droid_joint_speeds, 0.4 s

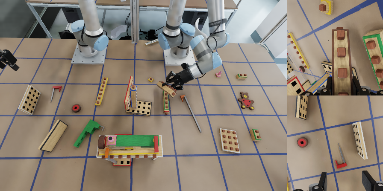R joints 54 -93 94 -91 -89 -26, 462 -533 340, 0 0 -100, -16 -99 0, 58. L joints -66 -89 -139 -60 43 -127, 408 197 118, 11 -75 -66, 40 64 -66, 32. Camera 869 24 809, -50 5 -87, 2 100 4

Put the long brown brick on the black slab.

[-0.10, 0.04, -0.05, 0.01, 0.00, -0.10, 0.33, -0.04, -0.05, 0.05, -0.01, -0.04, 0.16, 1.00]
